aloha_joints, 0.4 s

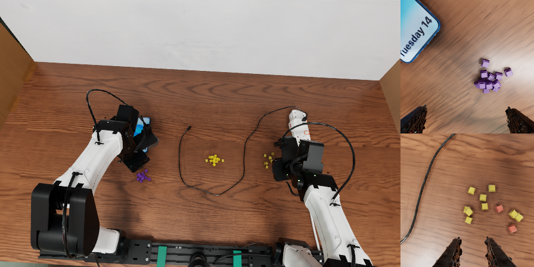R joints -6 67 37 -26 -10 -15, 293 -252 107, 55 10 -83, 20 -98 1, 18. L joints -4 89 61 -56 1 41, 280 233 96, 8 0 -100, -70 -71 -5, 59. Camera -13 16 884, 46 0 -89, 5 -100 2
[-0.065, 1.558, 1.057, -0.986, 0.010, 0.713, 0.62, -0.111, 1.175, 0.647, -0.458, -0.178, -0.260, 0.19]

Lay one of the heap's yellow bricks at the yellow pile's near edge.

[0.211, 1.546, 1.102, -1.062, 0.012, 0.270, 1.00, -0.058, 1.788, 1.203, -0.865, -0.029, -0.352, 0.18]
